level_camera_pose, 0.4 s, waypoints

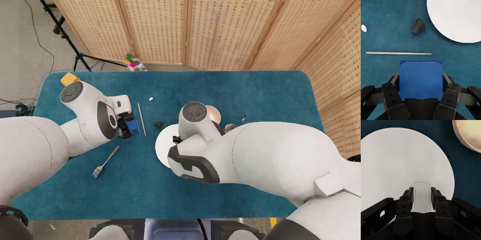R 41 818 220, -1 100 -1, 100 1 4, 28. L -210 760 281, 21 97 7, 29 0 -96, 63. Camera 869, 1 93 38, 100 -1 0
R510704305499600499600501504028 L448690320521597507529500404063

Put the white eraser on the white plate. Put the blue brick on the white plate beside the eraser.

R510710305500600500600500503000 L448690320521597507529500404023
